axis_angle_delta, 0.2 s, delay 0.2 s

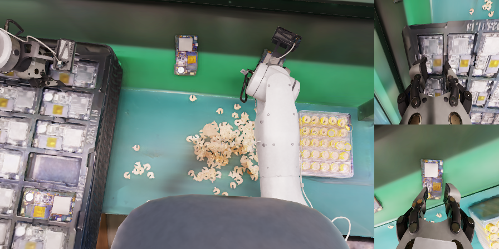R 566 -193 50, 49 -19 -85, -36 -93 0, 39. L 469 353 188, 10 -41 -91, -99 3 -13, 39. Camera 187 22 1028, 21 2 -98, 8 -100 0

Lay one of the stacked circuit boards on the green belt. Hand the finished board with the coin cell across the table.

right position: 0.0 -0.1 -1.0; rotation: -0.05 0.91 0.41 0.1; gripper: 3.8
left position: 0.0 0.0 -0.9; rotation: 0.87 -0.49 0.02 0.3; gripper: 3.9
